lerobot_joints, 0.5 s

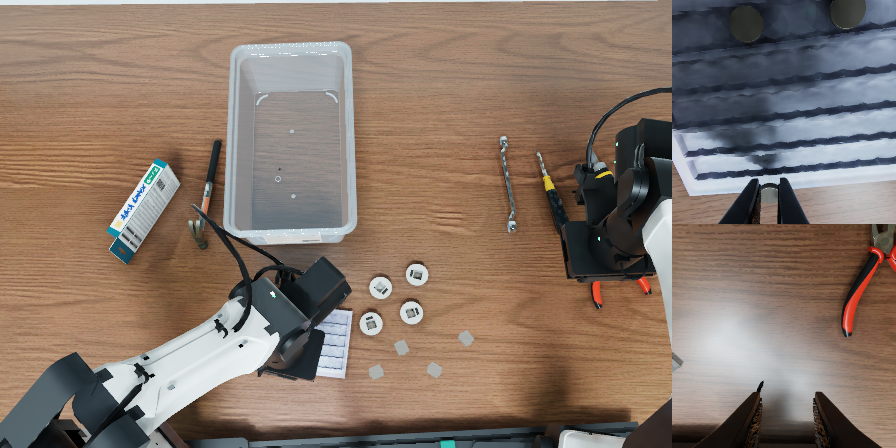R joints -9 86 68 -73 0 -12, 245 -290 142, -1 1 -100, 4 -100 -1, 26. L joints -48 87 41 -47 1 -32, 145 102 32, -4 3 -100, -22 -97 -2, 10. Camera 24 4 926, 34 3 -94, 0 -100 -3
{"right_j1.pos": -8.8, "right_j2.pos": 86.3, "right_j3.pos": 67.7, "right_j4.pos": -72.6, "right_j5.pos": 0.1, "right_j6.pos": -11.6, "right_grip.pos": 26, "left_j1.pos": -47.7, "left_j2.pos": 87.2, "left_j3.pos": 40.9, "left_j4.pos": -47.2, "left_j5.pos": 0.7, "left_j6.pos": -31.6, "left_grip.pos": 10}

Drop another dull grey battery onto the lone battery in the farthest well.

{"right_j1.pos": -8.8, "right_j2.pos": 86.3, "right_j3.pos": 67.7, "right_j4.pos": -72.6, "right_j5.pos": 0.1, "right_j6.pos": -11.6, "right_grip.pos": 25, "left_j1.pos": -51.5, "left_j2.pos": 100.0, "left_j3.pos": 70.8, "left_j4.pos": -61.0, "left_j5.pos": 0.7, "left_j6.pos": -37.5, "left_grip.pos": 7}
